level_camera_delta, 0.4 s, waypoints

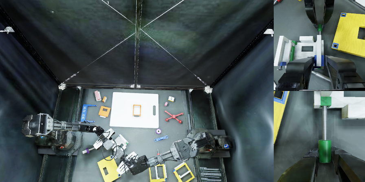R -58 1233 65, -31 90 31, 70 -1 71, 13. L -140 1190 146, 44 81 -38, -70 5 -71, 20. Camera 1254, 2 91 42, 100 -3 0

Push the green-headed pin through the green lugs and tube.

R498492501500499503515 L500500501500500500480
